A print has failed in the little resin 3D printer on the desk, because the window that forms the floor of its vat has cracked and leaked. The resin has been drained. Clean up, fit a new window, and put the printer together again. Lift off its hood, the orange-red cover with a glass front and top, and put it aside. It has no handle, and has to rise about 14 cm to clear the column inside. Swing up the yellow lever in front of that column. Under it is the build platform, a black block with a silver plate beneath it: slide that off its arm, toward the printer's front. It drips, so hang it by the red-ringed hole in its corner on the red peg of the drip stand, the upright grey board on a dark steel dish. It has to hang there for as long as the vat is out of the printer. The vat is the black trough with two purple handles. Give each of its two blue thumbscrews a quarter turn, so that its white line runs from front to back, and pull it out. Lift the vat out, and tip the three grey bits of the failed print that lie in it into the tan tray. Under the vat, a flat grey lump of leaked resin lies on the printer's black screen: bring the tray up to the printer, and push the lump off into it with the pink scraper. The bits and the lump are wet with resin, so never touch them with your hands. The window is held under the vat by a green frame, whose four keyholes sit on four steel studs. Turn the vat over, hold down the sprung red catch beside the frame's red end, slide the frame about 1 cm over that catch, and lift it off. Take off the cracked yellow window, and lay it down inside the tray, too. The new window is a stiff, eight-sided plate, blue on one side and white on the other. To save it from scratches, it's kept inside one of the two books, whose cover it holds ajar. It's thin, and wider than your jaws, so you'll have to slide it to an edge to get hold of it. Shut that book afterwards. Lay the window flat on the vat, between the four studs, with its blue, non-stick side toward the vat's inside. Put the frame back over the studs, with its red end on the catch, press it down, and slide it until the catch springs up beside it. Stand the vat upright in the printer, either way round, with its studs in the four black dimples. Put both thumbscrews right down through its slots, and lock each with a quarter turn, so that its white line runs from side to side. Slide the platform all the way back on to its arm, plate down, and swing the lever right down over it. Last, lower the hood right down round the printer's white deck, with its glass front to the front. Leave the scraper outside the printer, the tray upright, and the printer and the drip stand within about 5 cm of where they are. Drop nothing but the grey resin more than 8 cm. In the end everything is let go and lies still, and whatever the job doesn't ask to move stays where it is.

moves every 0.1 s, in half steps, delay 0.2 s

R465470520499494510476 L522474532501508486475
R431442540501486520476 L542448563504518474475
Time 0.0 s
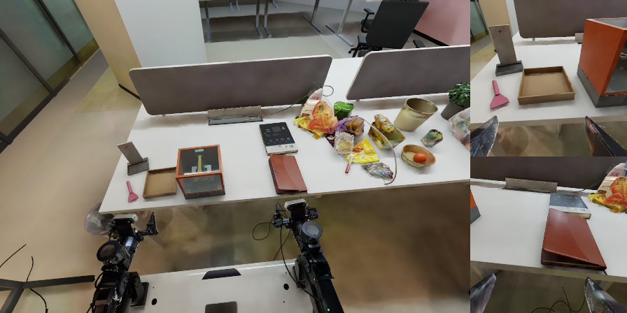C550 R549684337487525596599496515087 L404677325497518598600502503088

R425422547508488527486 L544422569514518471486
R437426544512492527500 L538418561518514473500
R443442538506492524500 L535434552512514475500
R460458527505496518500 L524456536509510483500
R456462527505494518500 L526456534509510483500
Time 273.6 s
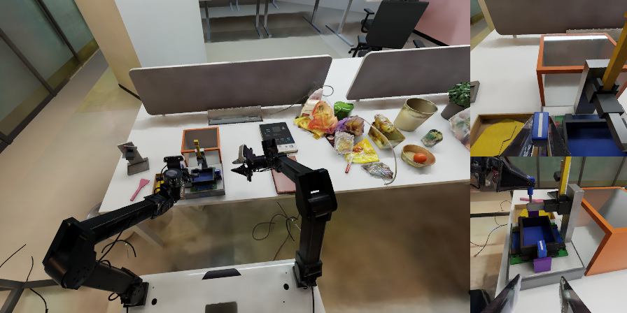C550 R492674377406534510510500599036 L437668376490534594599503510014

L514504505508498497490
L510500505506498496490
L506496504506498496490
L504494504506500496490
L504494502
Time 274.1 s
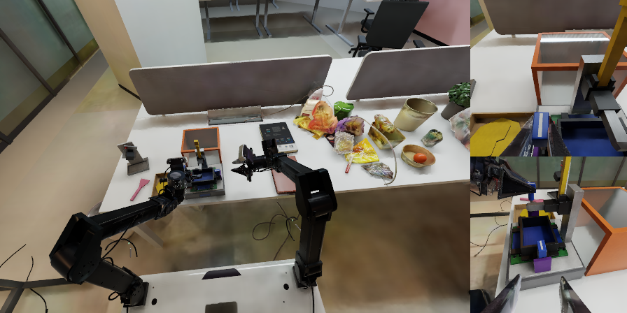C550 R492674377406534510510500599036 L439670376489532594599502511014

L504494502
L504494502
L504494502
hold
hold
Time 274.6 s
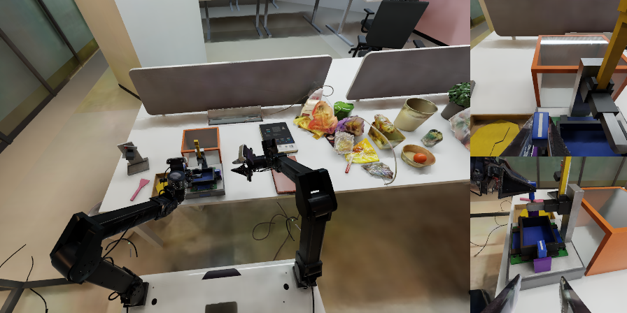C550 R492674377406534510510500599036 L439669376490531595599501511014

hold
hold
L500510500498500500490
L500518500
L498524500496498500490
L498522502
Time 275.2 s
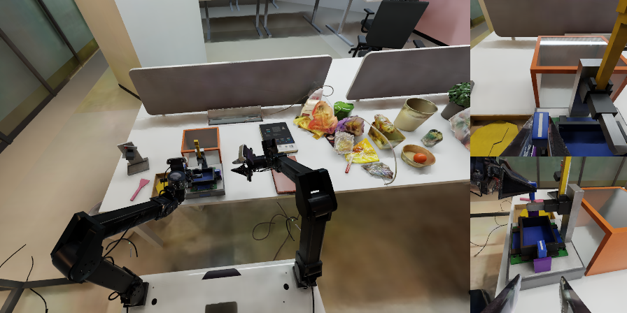C550 R492674377406534510510500599036 L439671376490531594599501511014

L498522502
L498522502
L498520500
L498518500
L498522500
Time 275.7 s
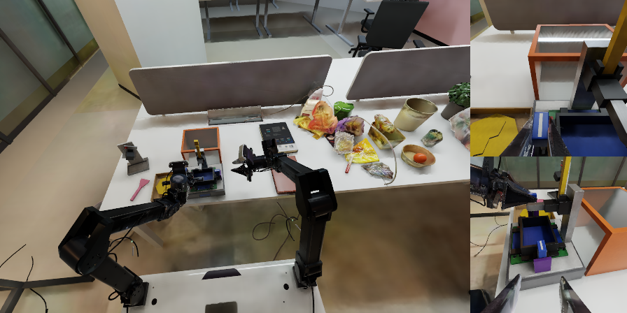C550 R492674377406534510510500599036 L439677376489532594599501511014

L498522500498500500490
L498520500
L498516500
L500514502
L500512502
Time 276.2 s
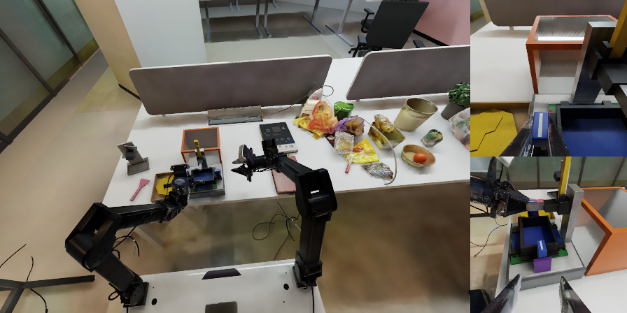C550 R492674377406534510510500599036 L439682376489533594599501511014

L498516500
L498518500
L500512500
L500506498
L500504498
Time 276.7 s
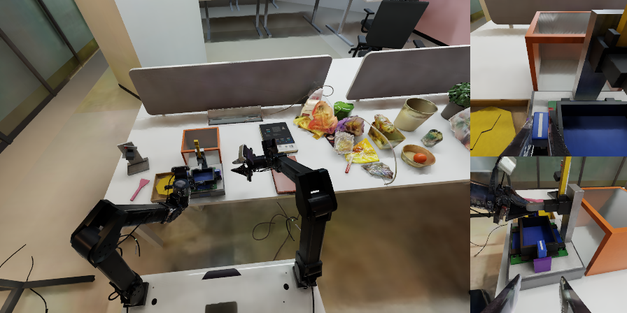C550 R492674377406534510510500599036 L439684376489532594599500511014

L498506500
L498504500
L500504498
L500506498
L498504498
L500504498
L500504498
L500504498
L500504498
L498504500
L498504500
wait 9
L502502500502516500490
L502500502504532502490
L504500502504542502490
L506500500504544502490
L508500499502544502490
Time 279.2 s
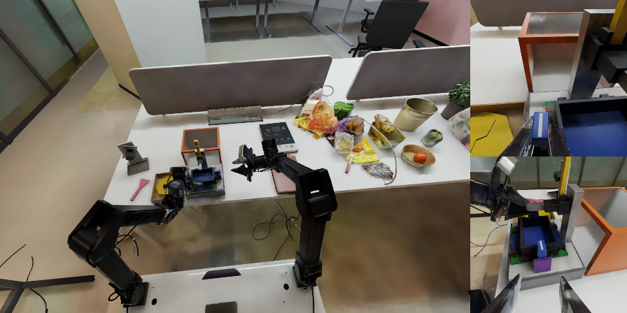C550 R492674377406534510510500599036 L439684377505531595600499495014

L508500499502542504490
L508502497502542504490
L508500497502544504490
L508500497502544502490
L508502497502544502490
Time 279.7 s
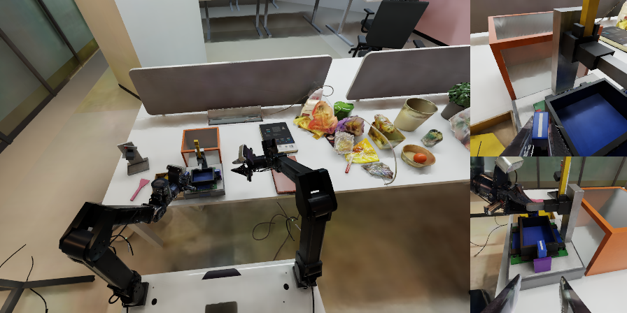C550 R492674377406534510510500599036 L440684376537530588592500461014

L508500497502546502490
L508500497502546504490
L506502496502544504490
L506502496504544504490
L506500496504544502490
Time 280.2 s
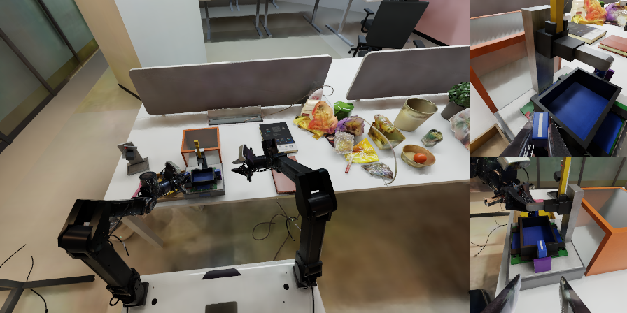C550 R492674377406534510510500599036 L441684376566530569573499431014

L506502496504544502490
L504500494504544502490
L504500494504544504490
L504502494504544504490
L504502494506546502490
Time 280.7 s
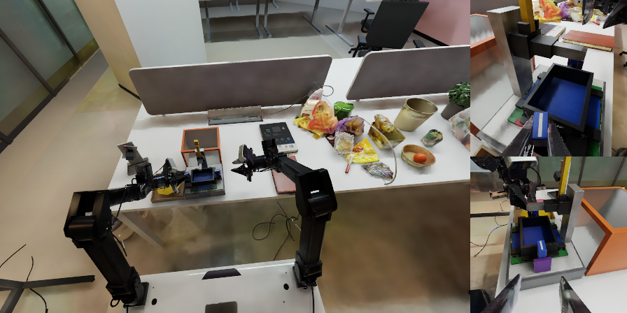C550 R492674377406534510510500599036 L441684375586530541544498410014

L504502494506546502490
L505502490506546502490
L503502490508528505490
L503502488508512503490
L502502498508504505490
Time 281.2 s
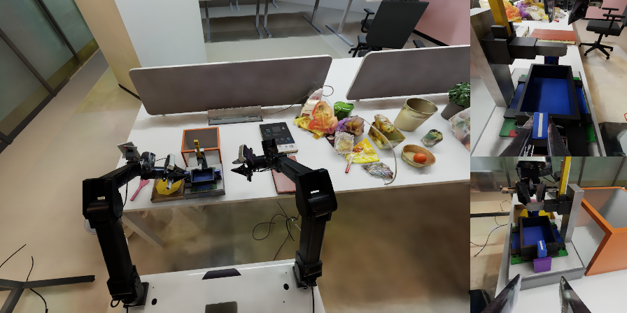C550 R492674377406534510510500599036 L442684374595529512513498401014

L502502504506502504490
L502502504506502504490
L502502506506502502490
L502502506
L502502504
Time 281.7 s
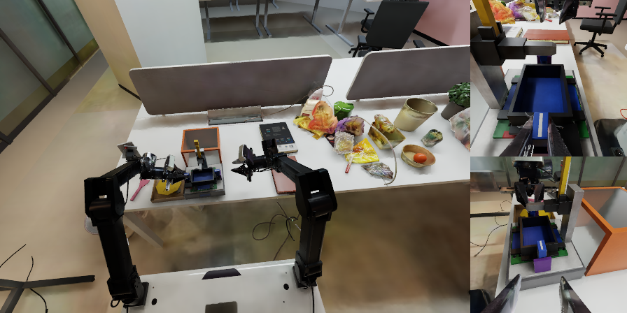C550 R492674377406534510510500599036 L442684374595529511511499401014

hold
hold
hold
hold
L500502500500500502523
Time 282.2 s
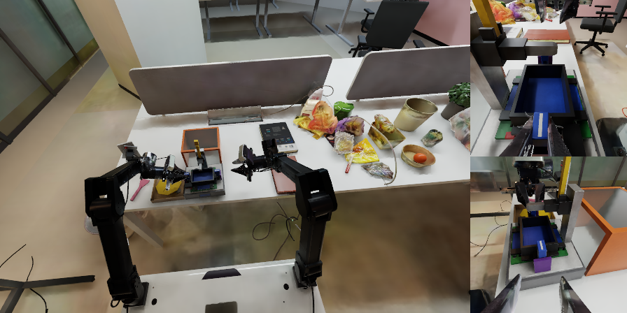C550 R492674377406534510510500599036 L442684374595530511511501401014

L500502500500500502523
L500498500500500500518
L502490498
L502490498
L502490498
L502490498
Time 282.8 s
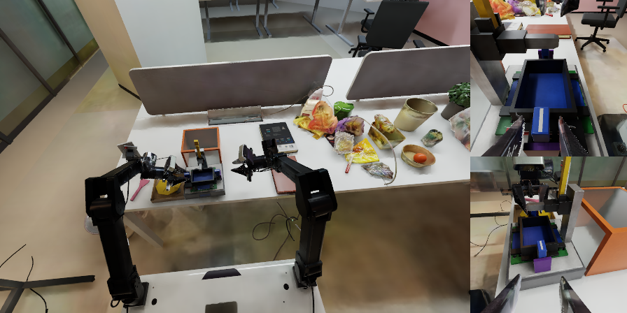C550 R492674377406534510510500599036 L441686374594533511511501401035

L476478496502500498500
L448466495504500500500
L452474495
L458492495511498509500
L462500499523500520500
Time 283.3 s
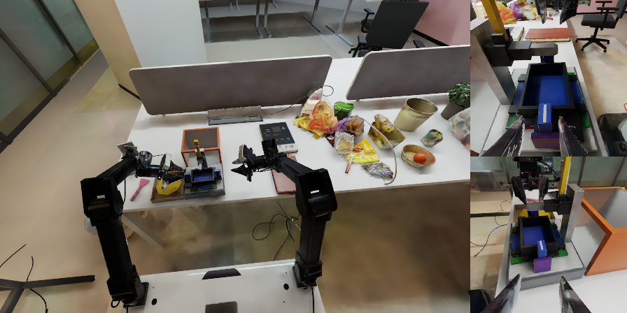C550 R492674377406534510510500599036 L434680374594531513512504401035

L454500505532498528500
L449500509536498530500
L453504509536498530500
L453506509534498530500
L451504511534498530500
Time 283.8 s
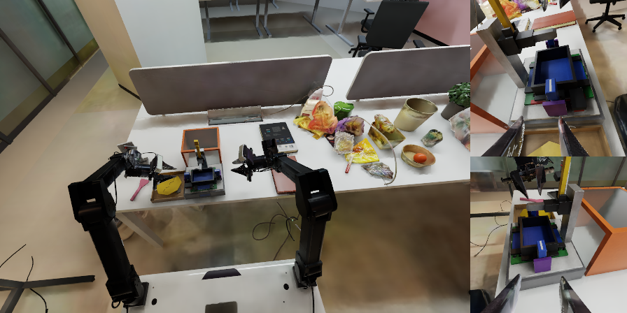C550 R492674377406534510510500599036 L426680375588542521510527404035

L451504511534498530500
L451504511536496530500
L451502513536496530500
L449500515536496530500
L449500513536496530500
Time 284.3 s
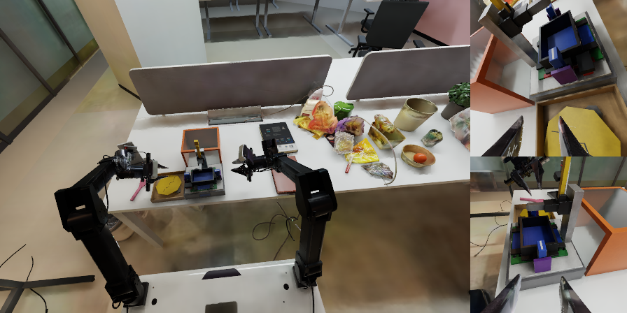C550 R492674377406534510510500599036 L415680376578552536503553415035

L449502513536496530500
L449500515536496530500
L445500518536496532500
L441498520536496532500
L436496522536496530500
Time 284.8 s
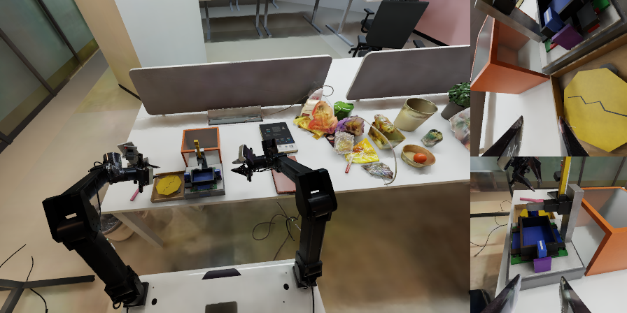C550 R492674377406534510510500599036 L405681378566555551492574433035

L432496522536496530500
L424496527536496530500
L420494531536496530500
L444498522523496522500
L446500523519496519500
